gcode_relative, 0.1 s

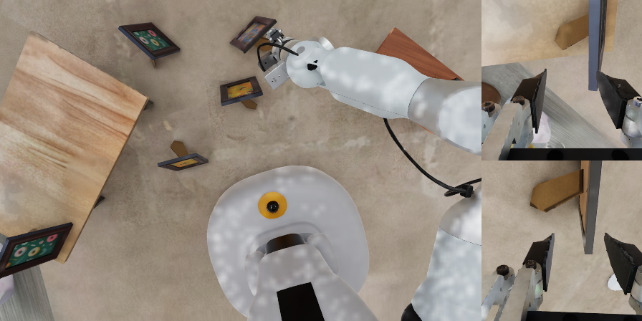R 605 -154 223, 39 7 -92, 85 36 39, 45. L 290 771 537, -13 2 -99, -80 -59 9, 44. Camera 467 -19 1162, -20 8 -98, -31 -95 -1

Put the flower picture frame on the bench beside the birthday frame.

T1 G91 G1 X0.4 Y2.1 Z-0.6 A0.0 B-0.2 C0.4 S46.3
T2 G91 G1 X0.4 Y0.4 Z-0.1 A0.0 B0.0 C0.0 S46.0
